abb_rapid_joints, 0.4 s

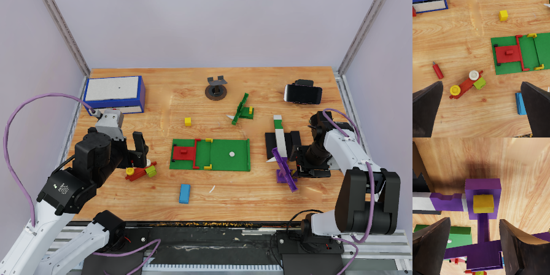R joints -4 79 50 -58 -2 88, 226 -278 74, 5 3 -100, -100 3 -4, 57. L joints -31 34 51 -45 -17 -14, 206 233 257, 87 -18 -46, -16 -98 7, 90. Camera -196 -4 958, 52 2 -85, 1 -100 -2
T_ROB_R: MoveAbsJ [-3.9,79.3,50.1,-58.1,-1.8,88.0], vmax, fine, tool0;
T_ROB_R: g_MoveTo 57.4;
T_ROB_L: MoveAbsJ [-30.7,34.2,50.5,-44.7,-17.1,-13.6], vmax, fine, tool0;
T_ROB_L: g_MoveTo 90.4;

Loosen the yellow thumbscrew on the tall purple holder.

T_ROB_R: MoveAbsJ [-3.3,79.7,51.3,-61.7,-0.7,87.7], vmax, fine, tool0;
T_ROB_R: g_MoveTo 57.6;
